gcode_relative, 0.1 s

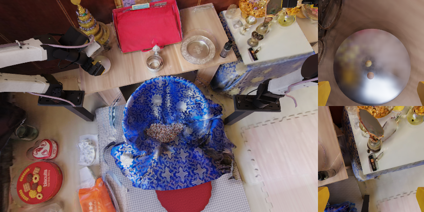R 278 -510 305, 46 0 -89, 0 -100 0, 94. L 163 309 56, 29 -29 -91, -67 -74 2, 94. Camera -298 -14 816, 32 1 -95, 3 -100 0

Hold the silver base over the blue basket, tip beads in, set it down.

T2 G91 G1 X-4.5 Y0.6 Z0.5 A-1.1 B0.4 C2.3 S93.9
